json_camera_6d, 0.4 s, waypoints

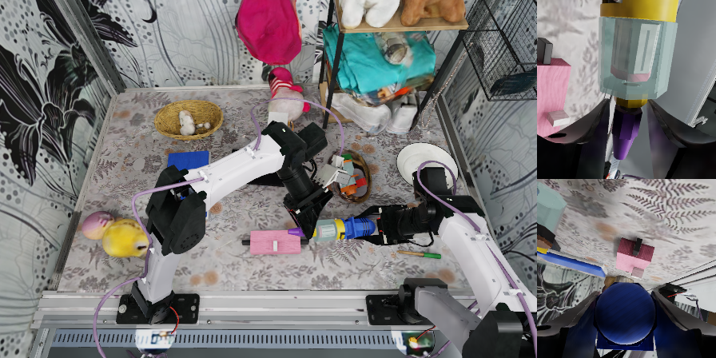R 226 121 787, -48 25 84, 8 97 -24, 42. L 93 118 750, 50 79 36, 27 25 -93, 31. Camera 852, -3 -50 -86
{"right": {"position": [0.226, 0.121, 0.787], "rotation": [0.875, 0.049, 0.482, 0.079, 0.967, -0.243], "gripper": 0.042}, "left": {"position": [0.093, 0.118, 0.750], "rotation": [0.823, -0.561, 0.093, 0.273, 0.247, -0.930], "gripper": 0.031}}

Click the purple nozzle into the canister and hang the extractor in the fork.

{"right": {"position": [0.227, 0.121, 0.788], "rotation": [0.878, 0.049, 0.477, 0.080, 0.966, -0.246], "gripper": 0.000}, "left": {"position": [0.086, 0.119, 0.747], "rotation": [0.824, -0.554, 0.114, 0.288, 0.238, -0.928], "gripper": 0.030}}
